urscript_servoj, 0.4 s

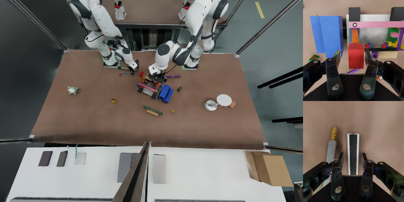R joints 59 7 0 -164 -4 171 -32, 168 -221 16, -1 0 -100, 99 10 -1, 42. L joints -76 13 35 -103 -10 114 -14, 431 85 287, 0 0 -100, -42 -91 0, 49. Camera 877 25 1053, -31 0 -95, -2 100 0
servoj([1.0348, 0.1277, 0.0042, -2.8571, -0.0613, 2.9923, -0.5617]) # right
rq_move(129) # right
servoj([-1.3351, 0.2338, 0.6049, -1.7964, -0.1788, 1.9857, -0.2526]) # left
rq_move(109) # left

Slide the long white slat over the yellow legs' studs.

servoj([1.0482, 0.1230, -0.0080, -2.8591, -0.0793, 2.9900, -0.5431]) # right
rq_move(255) # right
rq_move(108) # left
